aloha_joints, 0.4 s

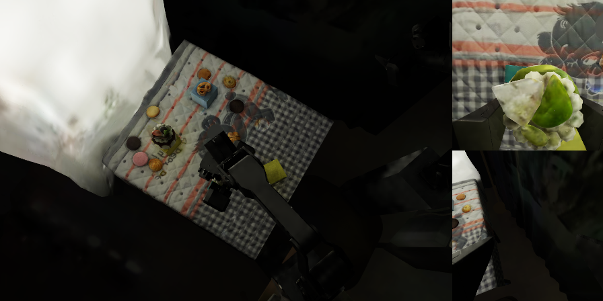R joints 1 70 75 -44 0 0, 355 -244 285, 77 1 -63, 2 -100 0, 86. L joints -1 104 81 -53 -6 -24, 387 258 87, 22 10 -97, 40 -92 0, 51. Camera 266 352 1026, 18 -15 -97, -63 -78 0
[-0.023, 1.822, 1.408, -0.930, -0.105, -0.424, 0.59, 0.014, 1.224, 1.309, -0.770, -0.005, -0.004, 1.00]

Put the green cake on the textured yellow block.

[-0.293, 1.554, 1.174, -0.956, -0.083, -0.326, 0.10, 0.014, 1.224, 1.309, -0.770, -0.005, -0.004, 1.00]
